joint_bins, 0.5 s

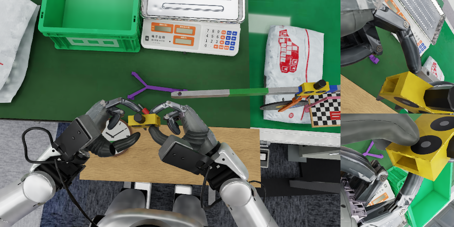R joints -10 -1 39 -118 17 13 19, 304 22 360, -5 97 -22, 100 5 0, 19, tips 64 141 100, 66 141 131, 26 100 80, 22 99 84, 8 124 87. L joints -12 24 -46 -127 8 17 21, 299 55 358, 11 -99 -13, -99 -11 0, 40, tips 42 -128 120, 24 -145 149, -11 -109 87, -17 -112 85, -26 -133 88. Camera 209 -22 908, 20 2 -98, 9 -100 0

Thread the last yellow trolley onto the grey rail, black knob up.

128 128 128 128 128 128 128 0 128 128 128 128 128 128 128 128 128 128 128 128 128 128 128 128 127 127 127 126 129 130 0 125 122 118 127 137 125 128 128 128 128 128 128 128 128 128
